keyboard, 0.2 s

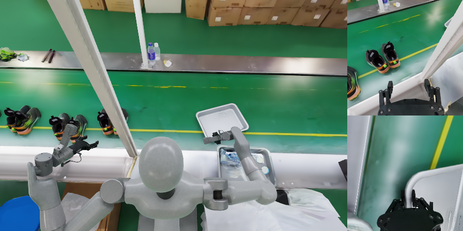R 309 1242 591, -24 92 31, -29 -38 88, 14. L -434 908 419, 35 60 72, 91 -3 -42, 70. Camera 1253, 1 84 54, 100 -1 0

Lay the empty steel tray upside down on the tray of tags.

R> a6 r1 w2 e1 x14
